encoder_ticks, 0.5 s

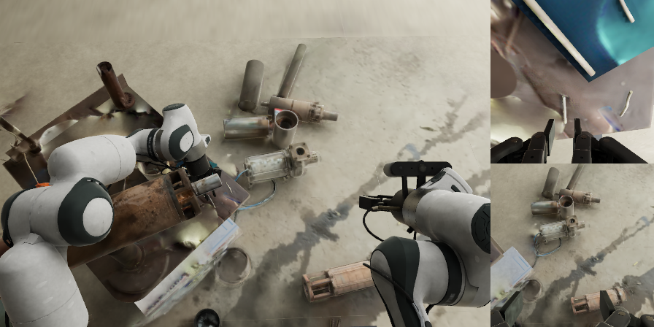R joints -2 -64 -10 -163 -6 127 -6, 348 -364 390, 47 1 -88, -2 -100 -2, 89. L joints 13 46 -32 -100 1 117 -44, 506 83 39, -47 -24 -85, 46 -89 0, 27. Camera 71 -13 1158, 44 -3 -90, -3 -100 1
2028,1322,1930,189,1983,3497,1985,89,2195,2569,1686,907,2064,3376,1544,27

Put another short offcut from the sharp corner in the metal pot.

2028,1322,1930,189,1983,3497,1985,89,2186,2586,1698,901,2084,3410,1544,26
